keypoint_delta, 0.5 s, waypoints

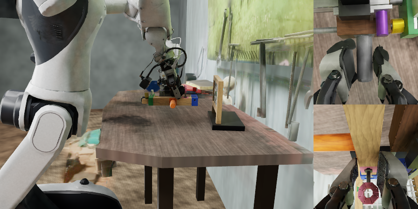R 85 219 1031, 33 94 -2, 10 -2 99, 26. L 47 234 1142, -5 69 -72, -99 4 11, 21. Camera 336, 0 24 97, 100 0 0

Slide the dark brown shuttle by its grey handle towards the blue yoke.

R525499498504499526499500475 L523500499521499496480500500
